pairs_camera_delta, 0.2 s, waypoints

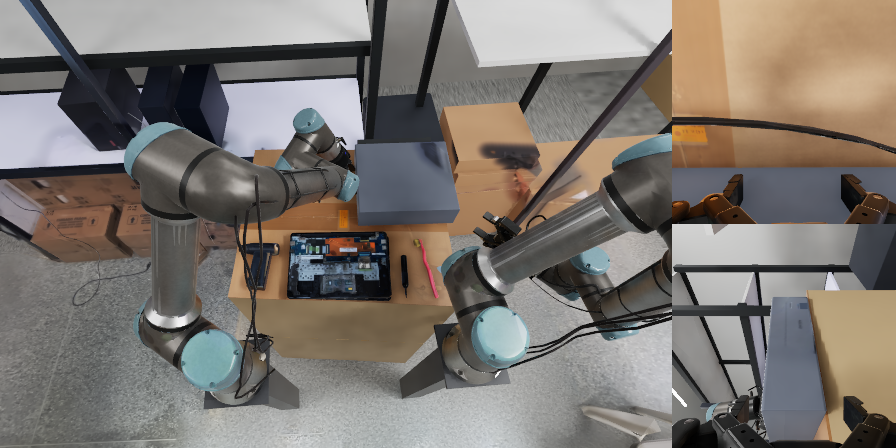R 433 -7 1109, -72 -60 35, 2 48 87, 87. L 57 -136 1200, 44 43 79, -2 -87 49, 88. Camera 1021, -2 -48 -88

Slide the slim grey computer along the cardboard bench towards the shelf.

R: position x=+0 y=+0 z=-1 rotation rx=-0.1 ry=+0.0 rz=+0.0 | L: position x=+28 y=+1 z=-4 rotation rx=+0.0 ry=-0.1 rz=-0.5
